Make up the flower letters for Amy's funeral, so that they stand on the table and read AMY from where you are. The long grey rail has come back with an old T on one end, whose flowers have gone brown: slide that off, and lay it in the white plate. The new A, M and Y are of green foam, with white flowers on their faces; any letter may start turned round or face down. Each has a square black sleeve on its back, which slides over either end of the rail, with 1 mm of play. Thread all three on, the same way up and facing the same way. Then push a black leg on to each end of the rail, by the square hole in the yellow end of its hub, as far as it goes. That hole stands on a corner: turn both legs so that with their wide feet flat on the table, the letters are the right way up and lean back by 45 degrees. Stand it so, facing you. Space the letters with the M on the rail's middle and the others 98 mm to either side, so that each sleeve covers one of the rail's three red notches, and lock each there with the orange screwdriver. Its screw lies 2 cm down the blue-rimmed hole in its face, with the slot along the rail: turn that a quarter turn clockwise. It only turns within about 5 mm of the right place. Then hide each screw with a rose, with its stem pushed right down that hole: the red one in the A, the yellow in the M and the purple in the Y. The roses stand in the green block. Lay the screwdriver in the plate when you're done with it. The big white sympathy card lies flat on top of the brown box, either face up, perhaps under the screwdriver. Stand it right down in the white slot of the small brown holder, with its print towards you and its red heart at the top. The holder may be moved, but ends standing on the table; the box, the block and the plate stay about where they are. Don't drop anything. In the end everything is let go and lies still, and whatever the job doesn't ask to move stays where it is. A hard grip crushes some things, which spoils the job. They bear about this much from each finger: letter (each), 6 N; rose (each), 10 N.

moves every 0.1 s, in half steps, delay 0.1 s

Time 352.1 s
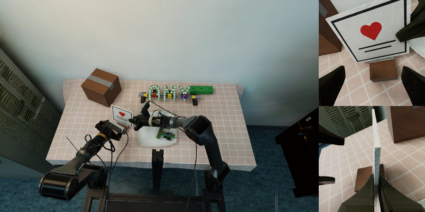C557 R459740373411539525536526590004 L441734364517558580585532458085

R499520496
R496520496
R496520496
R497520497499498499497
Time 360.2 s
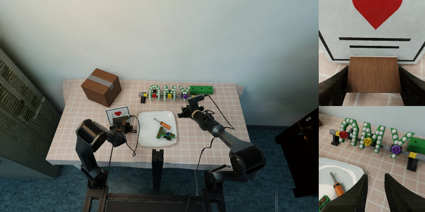C557 R540720385471563572593500537025 L443757374479570568597505524066

L508500503
L510500505
L510500505
L508500503
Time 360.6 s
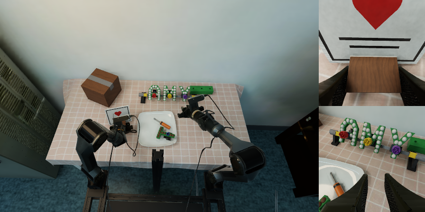C557 R540720385471563572593500537025 L443757375479569569597505524066

L507500502
L506500500
L506500500
L506500500
hold
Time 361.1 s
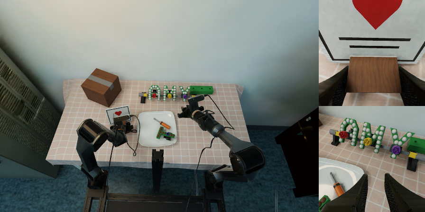C557 R540720385471563572593500537025 L444757375479569569597505524066

hold
hold
hold
L500500500499500499523
L500500500499500499523
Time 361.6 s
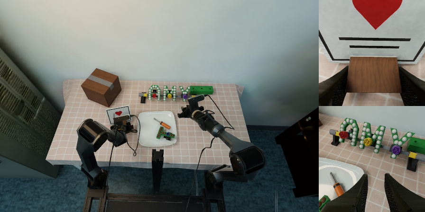C557 R540720385471563572593500537025 L444757375480570569597505524069

L500500500500500500519
hold
L497496503
L496498501
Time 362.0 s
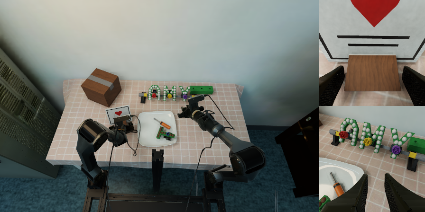C557 R540720385471563572593500537025 L445757375480570568597505524088

L496498501
L497498503
L496498501
L499486493
L502476485
L504466478
L503464473
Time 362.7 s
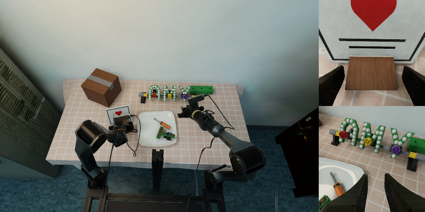C557 R540720385471563572593500537025 L445754374480569570597504524088

L503452468
L504440466496502498500
L504422480502516490500
L504408499508530479500
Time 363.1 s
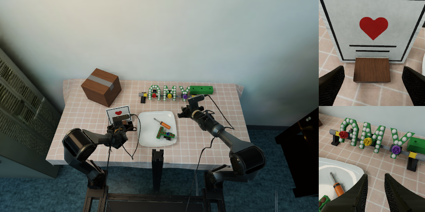C557 R540720385471563572593500537025 L445743371481568571597503523088

L497398500518546481500
L489396494523554487500
L482410471525556504500
L480424451525554518500
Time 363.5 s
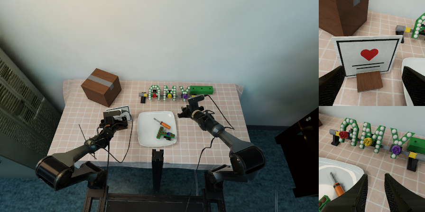C557 R540720385471563572593500537025 L443724372505558581600491500088

L481454444516544526500
L487476447510534526500
L497494464502520517500
L504504478500512508500
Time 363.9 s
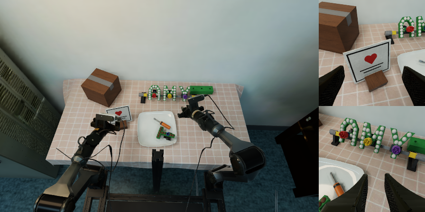C557 R540720385471563572593500537025 L439717365514551585598506481088

L505506487497506503500
L505506490
L505504493
L505504493
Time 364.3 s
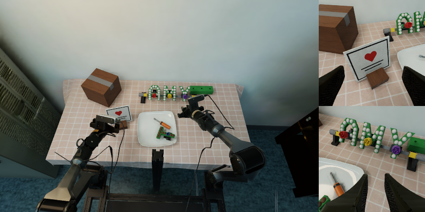C557 R540720385471563572593500537025 L440717364515552584597508478088

L504504496
L503502497
hold
hold
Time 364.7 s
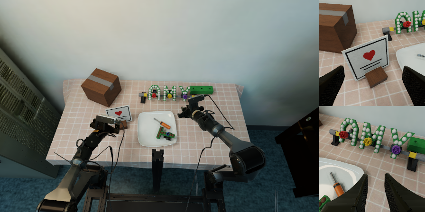C557 R540720385471563572593500537025 L440717364515552584597507478088

hold
hold
hold
hold
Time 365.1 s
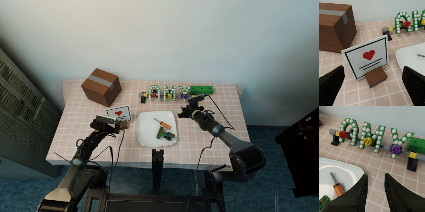C557 R540720385471563572593500537025 L440717364516553584597507478088

hold
hold
hold
hold
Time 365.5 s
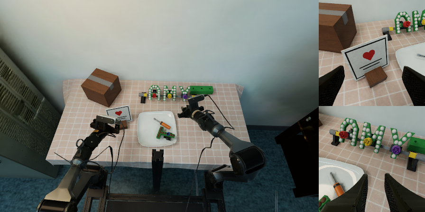C557 R540720385471563572593500537025 L440717364515553584597507478088

hold
hold
hold
hold
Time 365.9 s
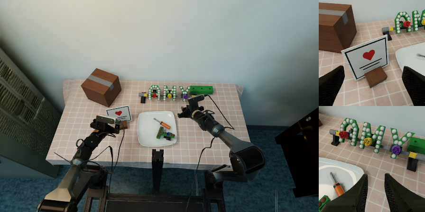C557 R540720385471563572593500537025 L440717364515553584597507478088

done
